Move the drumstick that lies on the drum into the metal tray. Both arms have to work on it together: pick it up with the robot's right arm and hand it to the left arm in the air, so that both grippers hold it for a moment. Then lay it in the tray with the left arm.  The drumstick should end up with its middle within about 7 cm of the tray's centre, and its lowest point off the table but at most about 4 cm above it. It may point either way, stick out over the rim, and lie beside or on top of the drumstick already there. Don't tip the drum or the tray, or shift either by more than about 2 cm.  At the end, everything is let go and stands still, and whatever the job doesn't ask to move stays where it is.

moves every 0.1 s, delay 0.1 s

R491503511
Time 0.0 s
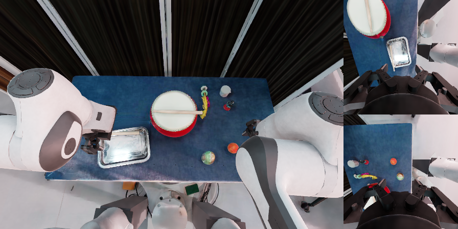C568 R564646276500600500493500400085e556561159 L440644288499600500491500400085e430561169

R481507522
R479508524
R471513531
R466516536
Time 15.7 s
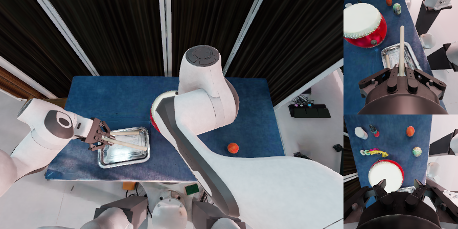C568 R516652309500600500495500400085e553553200 L432688292550586489476502403016e426553215

L472545483498509502490
L475539486498507502490
L481538490498505502490
L486535495498504501490
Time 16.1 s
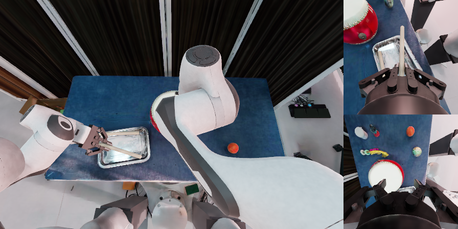C568 R516652309500600500495500400085e553553200 L426698287548586485469501405016e427554223

L489532498499504501490
L490529500499504501490
L490526501499503501490
L492523501498503501490
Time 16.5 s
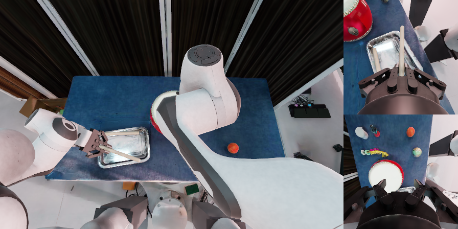C568 R517651309500600500496500400085e553553200 L425704286548586484466501406016e427556230

L493522501
L494521501
L494521501
L494520501499503501490
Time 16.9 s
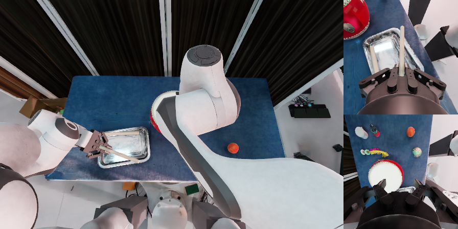C568 R516651309500600500496500400085e553553200 L424707286548586483465500406016e428557234

L494517501
L495515502
L496512502
L496511502
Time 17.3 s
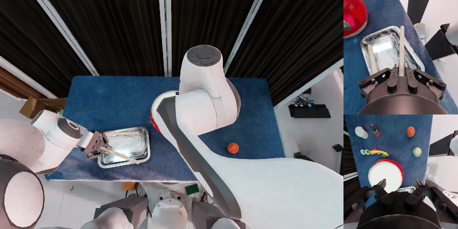C568 R516651309500600500496500400085e553553200 L423709286547586482464500407016e428558236

L496510501
L496510501
L496510501
L496510501
L496510501
L496510501
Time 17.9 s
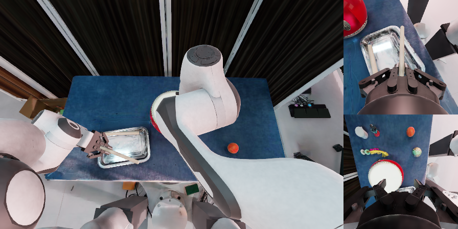C568 R516651309500600500496500400085e553553200 L423709286547586482464500407016e429559237

L497508501
L498505501
L499502501
hold
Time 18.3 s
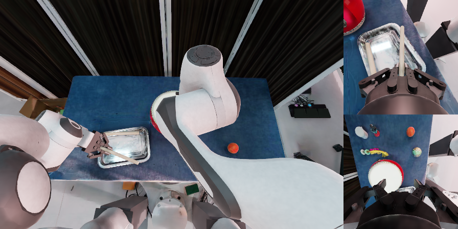C568 R516651309500600500496500400085e553553200 L422711286546586480463499407016e429560240

hold
hold
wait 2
L501499500501500500519
L501499500501500500519
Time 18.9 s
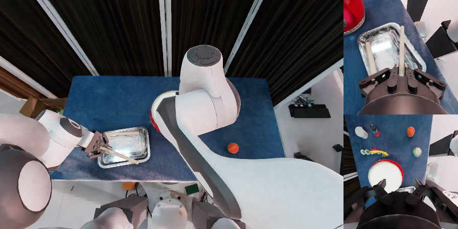C568 R516651309500600500496500400085e553553200 L422711287546586481463499407016e429560240

L500499500500500500519
L500499499500499500510
hold
hold
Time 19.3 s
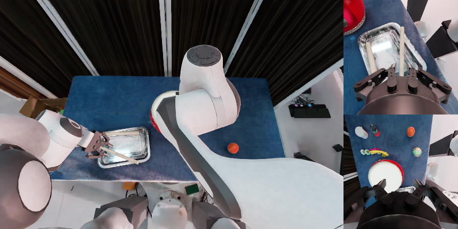C568 R516651309500600500496500400085e553553200 L422711287547586481463500407035e429560239

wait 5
L501481499500500500510
L501463499500500500510
L501439499500500500540
L502418497500499499540
L502429496501499499538
